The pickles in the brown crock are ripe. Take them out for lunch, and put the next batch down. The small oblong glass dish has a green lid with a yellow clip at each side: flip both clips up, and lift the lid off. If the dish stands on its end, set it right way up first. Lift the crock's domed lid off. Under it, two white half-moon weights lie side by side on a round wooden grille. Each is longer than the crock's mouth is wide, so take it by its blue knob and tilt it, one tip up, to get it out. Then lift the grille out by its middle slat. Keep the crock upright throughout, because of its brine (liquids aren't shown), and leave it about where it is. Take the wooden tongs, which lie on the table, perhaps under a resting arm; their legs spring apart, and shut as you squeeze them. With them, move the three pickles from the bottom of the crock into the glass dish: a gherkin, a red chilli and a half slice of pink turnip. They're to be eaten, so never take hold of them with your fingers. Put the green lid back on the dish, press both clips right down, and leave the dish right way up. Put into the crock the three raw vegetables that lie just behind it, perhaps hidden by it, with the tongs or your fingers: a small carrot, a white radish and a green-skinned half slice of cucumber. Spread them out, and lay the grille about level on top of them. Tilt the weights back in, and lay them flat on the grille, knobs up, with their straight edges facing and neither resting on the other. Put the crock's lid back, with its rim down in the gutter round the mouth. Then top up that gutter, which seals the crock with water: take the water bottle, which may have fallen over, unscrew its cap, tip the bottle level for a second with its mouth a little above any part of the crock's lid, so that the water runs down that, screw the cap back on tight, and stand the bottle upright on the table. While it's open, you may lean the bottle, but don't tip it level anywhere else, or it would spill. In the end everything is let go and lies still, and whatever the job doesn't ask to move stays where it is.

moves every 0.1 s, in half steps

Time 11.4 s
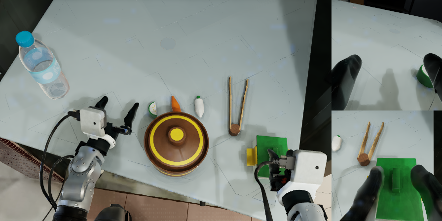C565 R557646298503544590599508493029e531645232 L473655333533512594594484469071e452641246

R461454454516478538505
R460454452516476538500
R464458452515478541506
R468460451513480543505
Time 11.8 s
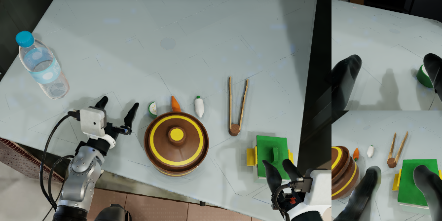C565 R551637290482533593595530508035e535644230 L473655333533512594594484469071e452641246

R477468454511482545507
R481472456507484545505
R493482460502490548507
R504492463500492548505
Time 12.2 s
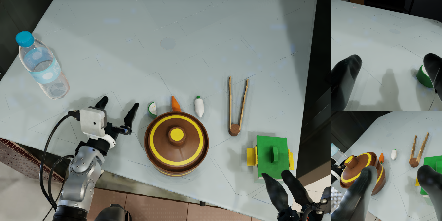C565 R549632283468522592584552517043e538643226 L473655333533512594594484469071e452641246

R505498477496498537500e520492463
R512502483492502535500e537478437
R511496487490502539500
R521498494487510546506
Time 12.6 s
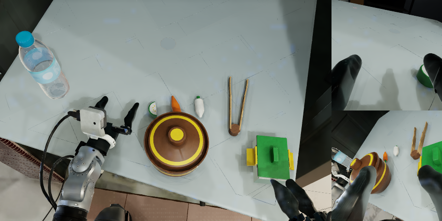C565 R552634281467523591573568510046e543641219 L473655333533512594594484469071e452641246

R532504502487516546506
R540516514486524538500
R547528521482530532500
R545532525483530526500
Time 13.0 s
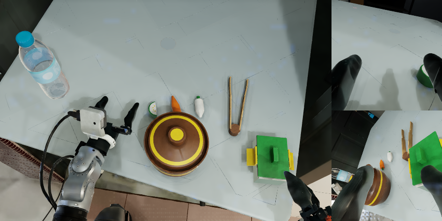C565 R559638284476527593558581492050e546639220 L473655333533512594594484469071e452641246

R541532523484528522500e504498498
R535528520486524516500e504494485
R521516512493514511500
R517508512497512508500
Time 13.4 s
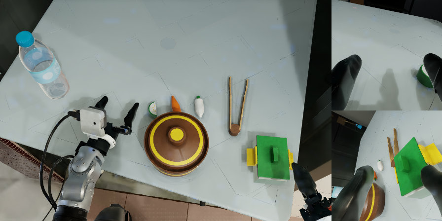C565 R564643288485533593551584479050e547639220 L473655333533512594594484469071e452641246

R517512508495512507500
R519512508495514507500e505496491
R515510506495510509500e505496489
R515508506497510506500
